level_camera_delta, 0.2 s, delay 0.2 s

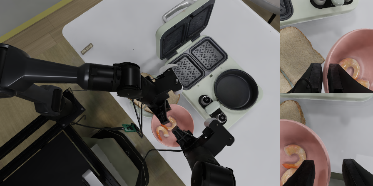R 147 581 12, 7 93 35, 69 21 -69, 31. L 81 589 118, 49 86 -9, 30 -27 -92, 5. Camera 770, 0 97 26, 100 0 0

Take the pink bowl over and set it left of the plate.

R505457459506502494538 L499497501500499499495
